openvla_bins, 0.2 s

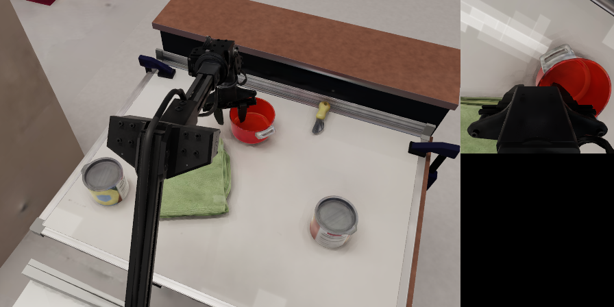R 1 -72 739, 8 56 83, 99 -13 -1, 32. Camera 607, 0 -58 -82

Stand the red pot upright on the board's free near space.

128 129 130 129 128 128 0
